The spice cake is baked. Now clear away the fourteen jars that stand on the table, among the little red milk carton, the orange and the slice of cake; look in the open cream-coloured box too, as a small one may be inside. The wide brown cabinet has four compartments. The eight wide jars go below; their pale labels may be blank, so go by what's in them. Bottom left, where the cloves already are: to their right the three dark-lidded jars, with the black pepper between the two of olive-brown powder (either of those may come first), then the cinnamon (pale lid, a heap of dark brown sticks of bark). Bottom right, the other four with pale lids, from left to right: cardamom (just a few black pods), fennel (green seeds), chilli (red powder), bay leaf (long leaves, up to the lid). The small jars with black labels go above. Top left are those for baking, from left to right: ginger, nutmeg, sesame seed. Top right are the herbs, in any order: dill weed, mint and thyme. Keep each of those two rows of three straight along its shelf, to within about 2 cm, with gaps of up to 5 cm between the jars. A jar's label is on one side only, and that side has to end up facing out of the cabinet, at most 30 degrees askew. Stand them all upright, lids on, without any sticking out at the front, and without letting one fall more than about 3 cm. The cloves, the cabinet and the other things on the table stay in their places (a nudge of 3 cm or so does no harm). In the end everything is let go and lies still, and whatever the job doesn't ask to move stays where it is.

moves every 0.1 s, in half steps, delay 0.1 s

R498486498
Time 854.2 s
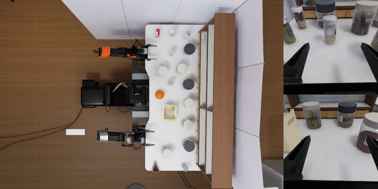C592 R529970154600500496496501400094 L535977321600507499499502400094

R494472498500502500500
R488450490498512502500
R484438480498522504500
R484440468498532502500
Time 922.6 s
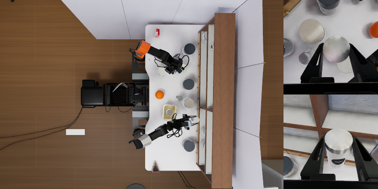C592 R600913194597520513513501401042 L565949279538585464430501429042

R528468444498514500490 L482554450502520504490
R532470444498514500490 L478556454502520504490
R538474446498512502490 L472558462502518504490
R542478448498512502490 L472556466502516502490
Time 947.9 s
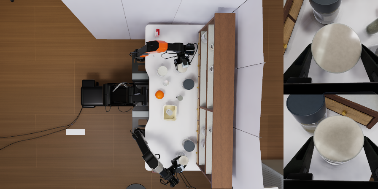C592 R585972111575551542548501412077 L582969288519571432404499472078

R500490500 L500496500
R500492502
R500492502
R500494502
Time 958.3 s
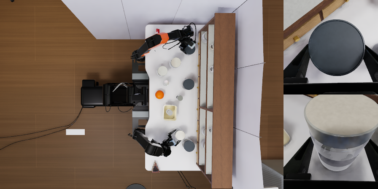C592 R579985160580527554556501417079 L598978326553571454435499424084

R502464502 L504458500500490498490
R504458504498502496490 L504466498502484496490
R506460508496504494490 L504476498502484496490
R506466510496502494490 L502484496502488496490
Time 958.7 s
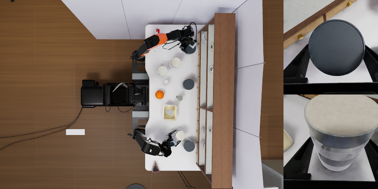C592 R580981160580528553554502416079 L599972326557571460443500418084

R506472510 L500490498502488498490
R504478506 L500488498502492496490
R506480508500502496490 L502488498500488496490
R506480508500504498490 L502488498500478498490
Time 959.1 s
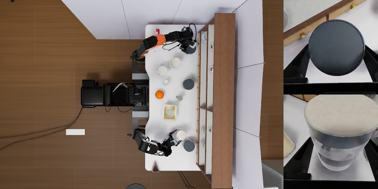C592 R580978161581527552554501416079 L599972327560572465450500414084

R506480512498504496490 L502488498502478496490
R504482508 L502488496502476496490
R500488506 L502490498502472496490
R500492502 L500490496502480496490
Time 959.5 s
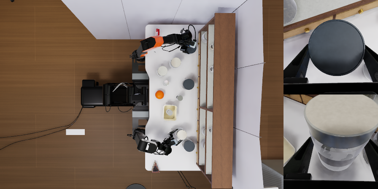C592 R581976162582527550552501415079 L600971327565572477467500405084

R500494502 L500490494500488496490
R500494502 L502492496500494496490
R500494502 L502492498
R502494502 L500492498
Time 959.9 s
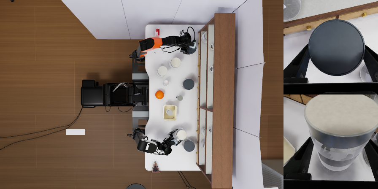C592 R581976163582527550552500415079 L599971327567572483475500403084

L500492498
L502490498
L502494500
hold
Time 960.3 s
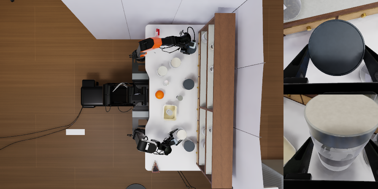C592 R581976163582526550552500415079 L599970327568571483475500403084

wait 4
R504494508500504500490 L500500500500496500490
R510486516500506500490 L500500500500492500490
R518466536500512498490 L500500498500484500490
R524454548500518498490 L500500500500474500490
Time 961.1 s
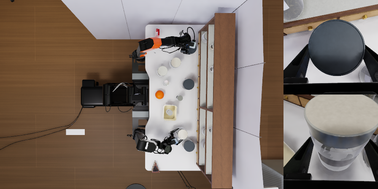C592 R583974164585527545547501412079 L600970327569571486480500402084

R512460544498506496490 L500500496500484500490
R514460546498508496490 L500500496500482500490
R524460546500520498490 L500502500500470500490
R526454566500516496490 L500502498502468500490
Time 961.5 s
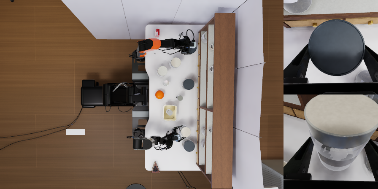C592 R588968170590528533534501406079 L600970328570571499498500400084

R528458570500516498490 L500502496502468500490
R532470572500518498490 L500502496500468500490
R536480574498518498490 L500504496500468500490
R546500570498514502490 L500506496500468502490
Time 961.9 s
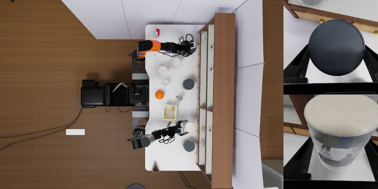C592 R595958182596524514515500401079 L599970328568570519526500404084

R556512562498514504490 L502506496502468502490
R566522544498510504490 L502506496502468502490
R572528532498504506490 L500506496500468502490
R578536512498502506490 L500504498500468502490
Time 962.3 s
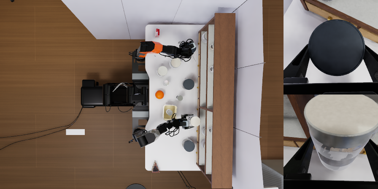C592 R605957191597524508508501400079 L599971328563571533547500412084

R580536502 L502504498502468502490
R574536496 L502506498502466502490
R570534496 L500508498502468502490
R542528496 L502506498502482502490
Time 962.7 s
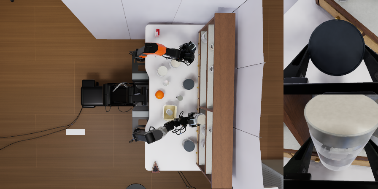C592 R620961193597524508508501400079 L598971329551571549570499428084

R536526494 L502506498502482502490
R538524496 L498508502502472500490
R530516496 L500506498502482502490
R526520496 L500514498502482504490
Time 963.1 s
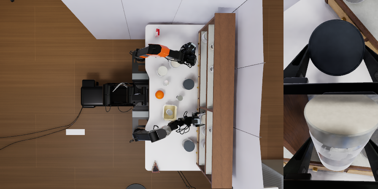C592 R625963193597525508508501400079 L598972329545571555578499438084

R526518496 L498514502502476502490
R522514494 L500512500502484502490
R520516494 L500514498502494502490
R520514496 L500512500
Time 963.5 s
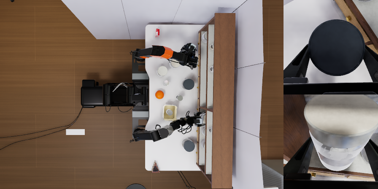C592 R629964193597525508508501400079 L598975329537571560585500448084

R518514494 L498512502502498502490
R516516494 L498514502
R514520494 L500514502
R510518496 L500512502
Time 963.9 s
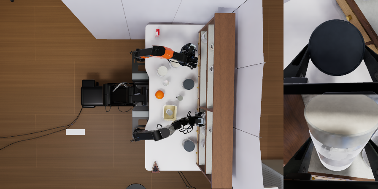C592 R631965193597525508508501400079 L598976329537571560586499448084

R508516496 L498510502
R508512494 L498508502
R506510494 L498506502
R504508494 L500504502
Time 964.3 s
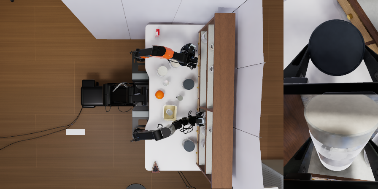C592 R632967194596526508508501400079 L598978329537571560586500448084

R502506494 L500504502
R502506494
R502506496
R502506496
R502504498
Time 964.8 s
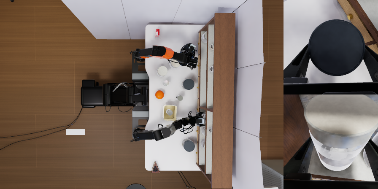C592 R633967193596526508508500400079 L598978329536571561586500449084

hold
hold
hold
hold
R500500500500500500514 L500500500500500500514
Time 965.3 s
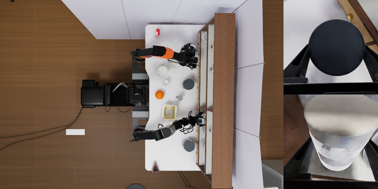C592 R633967193596526507508500400079 L598978329536571561586500449084

R500500500500500500509 L500500500500500500510
R490498500500500500506 L498492496500500500507
R478498498 L496486492
R456494496 L496474488
